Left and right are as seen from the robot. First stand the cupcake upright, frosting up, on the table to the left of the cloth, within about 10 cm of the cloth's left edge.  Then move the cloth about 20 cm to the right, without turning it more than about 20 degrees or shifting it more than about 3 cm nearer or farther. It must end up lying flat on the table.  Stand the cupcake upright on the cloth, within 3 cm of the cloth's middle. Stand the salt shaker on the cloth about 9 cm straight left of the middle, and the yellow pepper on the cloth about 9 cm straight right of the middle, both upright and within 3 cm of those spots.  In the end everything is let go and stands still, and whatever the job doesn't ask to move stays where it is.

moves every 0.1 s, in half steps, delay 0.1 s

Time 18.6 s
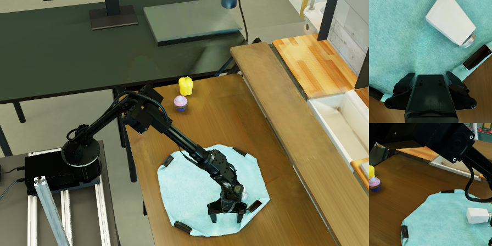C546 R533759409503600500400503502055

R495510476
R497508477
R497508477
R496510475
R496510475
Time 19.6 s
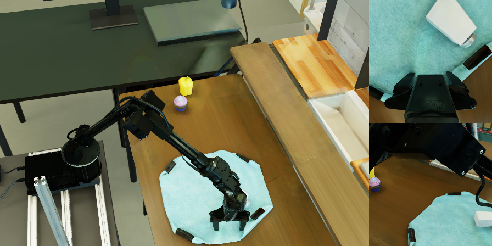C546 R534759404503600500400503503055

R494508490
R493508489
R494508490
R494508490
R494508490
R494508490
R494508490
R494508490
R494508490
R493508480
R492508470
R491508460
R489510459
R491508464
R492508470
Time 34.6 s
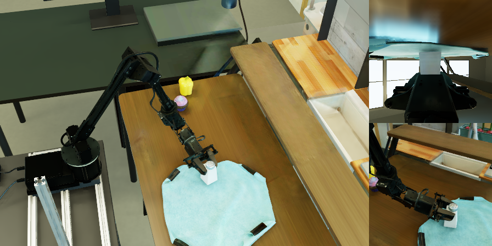C546 R524749441553529420417500445030

R501512503
R501510503
R501508503
R501508503
R499506502
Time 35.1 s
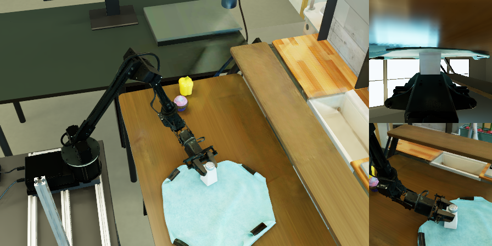C546 R524749441553528420417500445030

R499506502
R499506502
R499506502
R501506503
R501506503
R499506502
R499506502
R499506502
R499506502
R499506502502500501519
R499506502502500501519
R499506502500500500514
R499506502
R501506503
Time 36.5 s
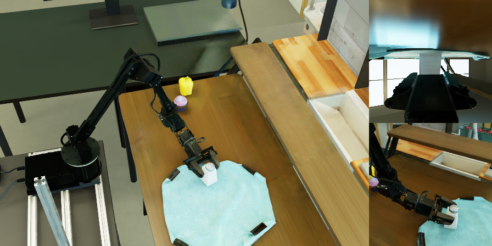C546 R524750441553528420417499445048

R501504503
R501504503
R497490505502500501508
R495474509502500501508
R491448516500498500505
R489422523
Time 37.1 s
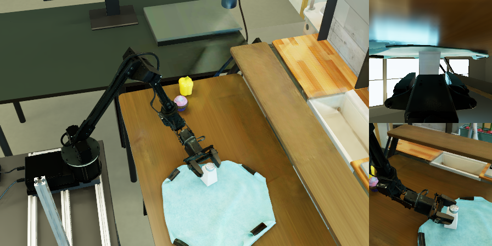C546 R525745443553529420417500444055

R484434544515502502500
R479456560524506507500
R486474552519502504500
R487486555522502506500
R483492569531506511500
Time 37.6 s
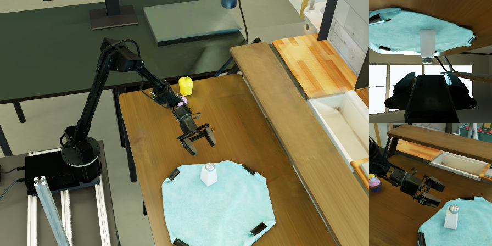C546 R519736451546540421414499450055

R491492555525502505500
R493494560525502505500
R485500565532506512500
R485500574537506512500
R486496573538506510500
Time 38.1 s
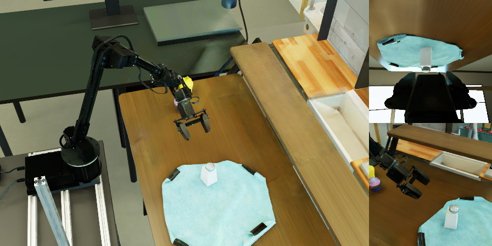C546 R515736466535563431410503456055

R487496574540508511500
R487496571537508512500
R487498571537506512500
R487498571537506512500
R486496573537506512500
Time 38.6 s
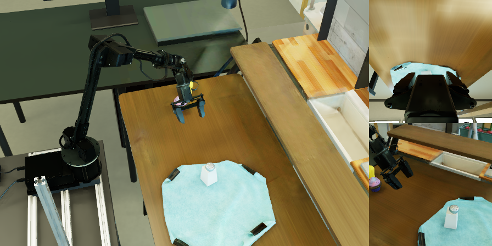C546 R511737482520585452406503466055

R486496573537508512500
R485500574537508512500
R484500576537508512500
R482500580536506514500
R481504577532504512500
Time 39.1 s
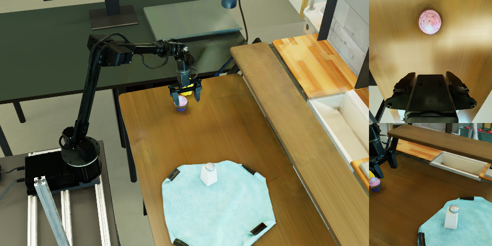C546 R507735500507598481403502475055

R485506554521504508500
R488512544515502506500
R489518542515504506500
R489520540515504506500
R490516533511502504500
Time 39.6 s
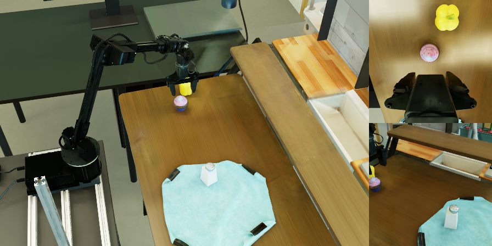C546 R505737511501600496402500479055

R495518520505500503500
R496518511
R496520507
R497518505
R497520505
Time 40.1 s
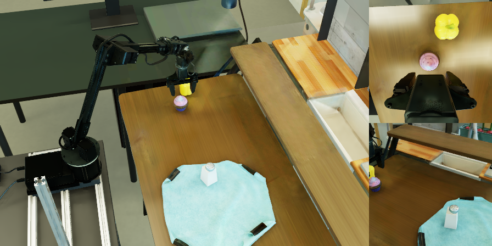C546 R505740513501600499402500479055

R495518504
R495518504
R495512504
R495510504
R495506504
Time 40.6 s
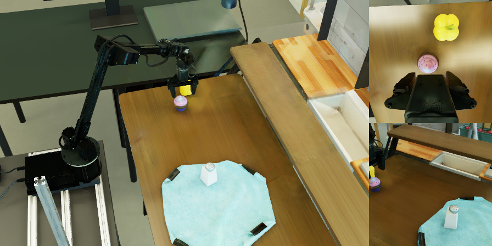C546 R505742513501600499402501479055

R495504504
R495506504
R495506504
R495506504
R495506504
R495506504
R496504502
R496502502
hold
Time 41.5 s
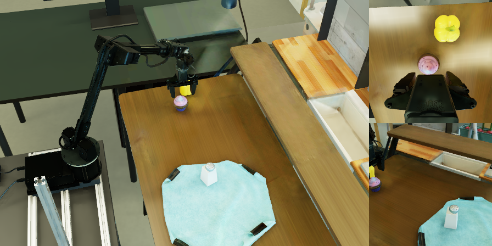C546 R505743514500600499402500479055

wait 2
R492510507
R487520511
R489528507
R495532504
R500534500
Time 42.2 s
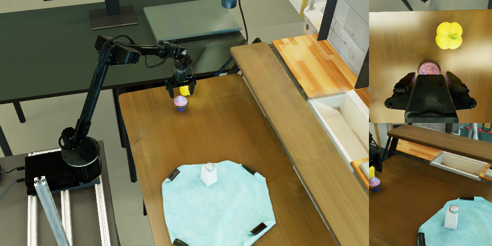C546 R504747517502600501403502477055

R499534497
R498532496
R499530495
R497524494
R498516496
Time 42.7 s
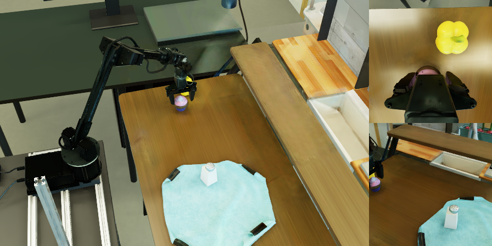C546 R504754517502600501403502477055

R498510496
R498506496
R499504497500502500484
R498502496500502500484
R498502496499502502490
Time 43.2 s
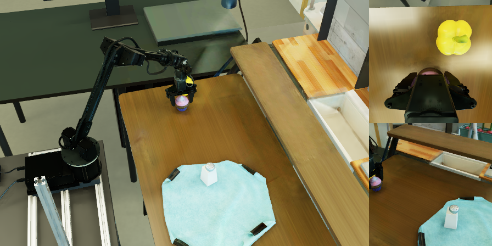C546 R504755517502600501403502477049

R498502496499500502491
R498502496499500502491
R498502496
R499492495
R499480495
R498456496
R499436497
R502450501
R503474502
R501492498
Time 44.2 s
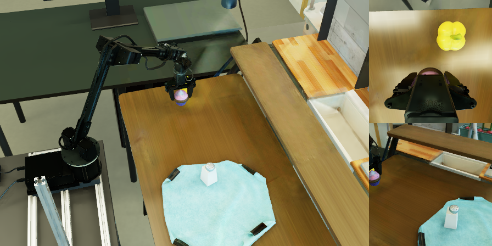C546 R503748516501600501403501478049

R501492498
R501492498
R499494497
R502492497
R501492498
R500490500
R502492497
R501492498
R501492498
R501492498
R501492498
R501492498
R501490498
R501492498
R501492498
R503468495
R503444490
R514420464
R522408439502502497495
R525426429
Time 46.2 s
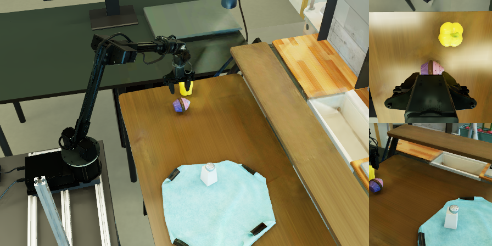C546 R503735513501600501403501475040

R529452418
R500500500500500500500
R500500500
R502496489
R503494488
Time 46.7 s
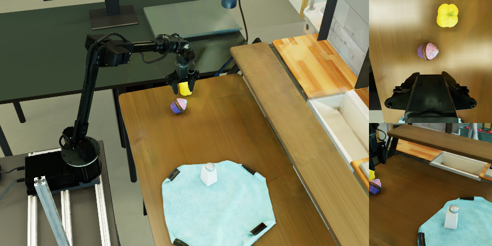C546 R505732506501600501403501475040

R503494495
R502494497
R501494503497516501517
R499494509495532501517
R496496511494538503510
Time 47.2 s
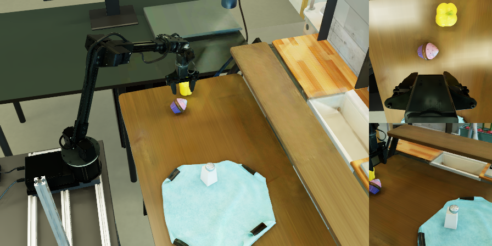C546 R505732506499600500401499487054

R500498512494538503500
R496504511491536504500
R496504511491536504500
R497504510493536505500
R498506508493536505500
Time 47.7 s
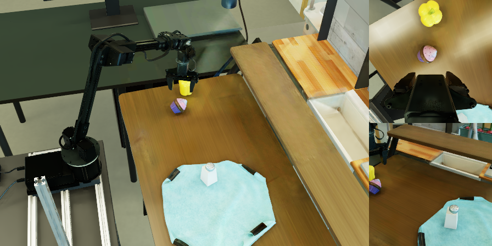C546 R504732508495600495403496523055

R498506508491534504500
R498506508493536505500
R498506508493536505500
R499508506493538505500
R497508505493538505500
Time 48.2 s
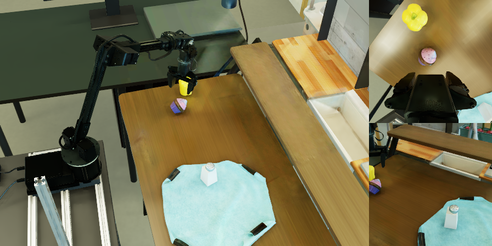C546 R504734510489599492416495554055

R497508505493536505500
R498508503493536505500
R501508503494538503500
R499510502493538505500
R502510501493536505500
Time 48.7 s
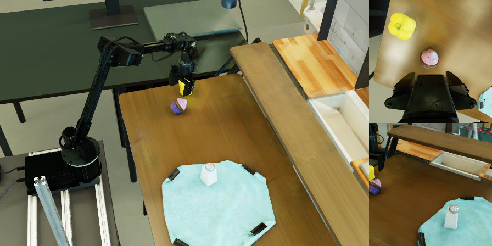C546 R502737512483598492439496579055

R503512499493538505500
R503512499493538505500
R503512499493540505500
R504514498493536505500
R503510495495522504500
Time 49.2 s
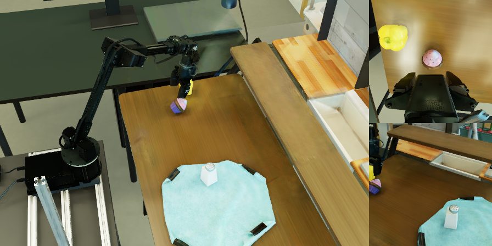C546 R501741513476597493468499595055

R505508496499508502500
R507510495
R506514494
R504510493
R506506494
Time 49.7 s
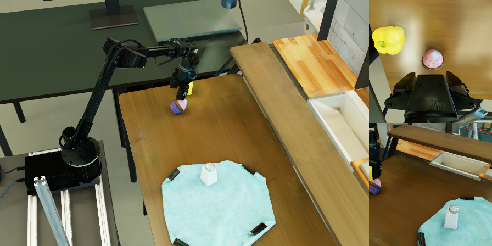C546 R500743513474596492470500595055

R507504495
R507504495
R506502494
R506502494
R507500495
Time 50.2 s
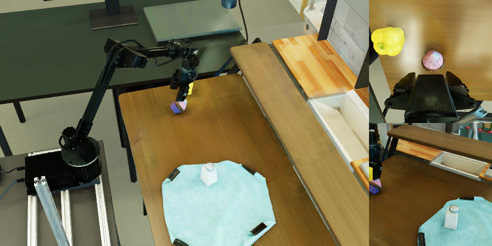C546 R501744513474596492470500595055

R507498495
R506500494
R506500494
R506500494
R506500494
R506500494
R505500496
R505498496
R504498498
R504500498
R504500498
R503500495
R503500495
R505500496
R505500496
R504498498
R504498498
R510510490
R515520486
R512528486
R508532491
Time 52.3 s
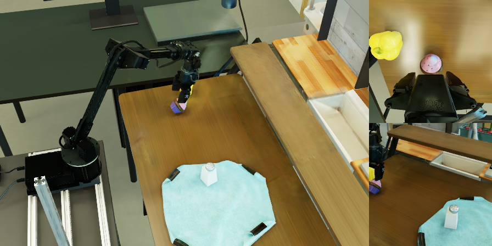C546 R503746513475597494472499596055

R504534493
R503536495
R501534494
R501530494
R500522493
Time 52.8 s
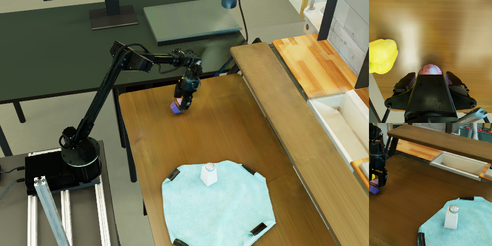C546 R503753513476597494472499596055

R500516493
R501508494
R501506494
R501502494500500500484
R501502494499500502484
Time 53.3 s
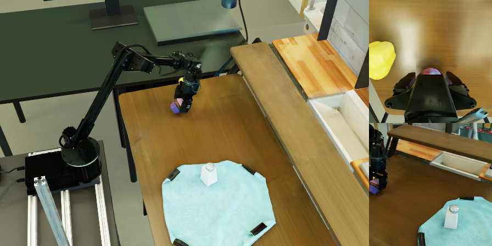C546 R503755513476597494472499596050

R501502494499502502490
R501502494499502502491
R501502494499500502491
R501500494500500500491
R501490494
R501482494
R501456494
R501434494
R505448496
R506474497
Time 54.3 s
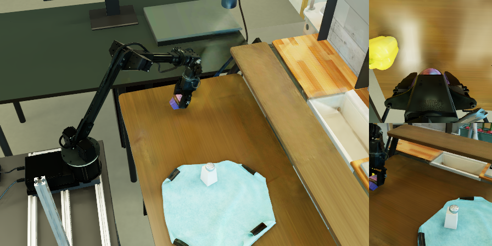C546 R503748513476597494471498596049

R505490496
R503494495
R505494496
R503494495
R503494495
R503494495
R505492496
R505492496
R503492495
R503494495
R503494495
R504494493
R503494495
R503494495
R503508495
R506522494
R503528495
R503530495
R501528494
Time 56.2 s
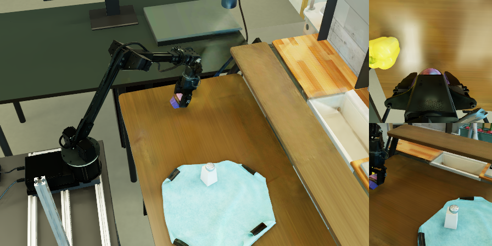C546 R503751513476597494471499596049

R501518494
R501512494
R501514494
R501514494
R501510494497502501514
